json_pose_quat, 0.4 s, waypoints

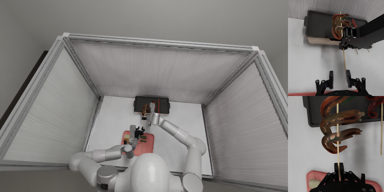R 479 51 138, 28 33 -90, 1 -94 -35, 3. L 387 80 146, 84 -23 -48, -8 -95 30, 28. Camera 77 45 1312, 48 2 -88, 8 -100 2
{"right": {"position": [0.479, 0.051, 0.138], "rotation": [0.175, -0.974, 0.018, -0.143], "gripper": 0.003}, "left": {"position": [0.387, 0.080, 0.146], "rotation": [0.155, 0.861, 0.038, 0.483], "gripper": 0.028}}

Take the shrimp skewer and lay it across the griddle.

{"right": {"position": [0.485, 0.056, 0.140], "rotation": [0.170, -0.974, 0.016, -0.147], "gripper": 0.000}, "left": {"position": [0.387, 0.072, 0.146], "rotation": [0.156, 0.861, 0.037, 0.483]}}
